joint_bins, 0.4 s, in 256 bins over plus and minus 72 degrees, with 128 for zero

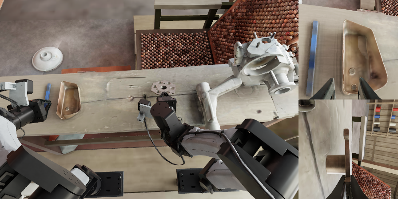R joints 43 85 16 37 38 -71, 303 -63 61, 91 0 -42, 42 2 91, 5. L joints 51 77 48 -38 37 37, 258 357 115, 67 -14 -73, 2 -98 20, 27. Camera -6 17 715, 41 -3 -91, -4 -100 2

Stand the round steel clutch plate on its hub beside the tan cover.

128 128 128 128 128 128 0 128 128 128 128 128 128 72
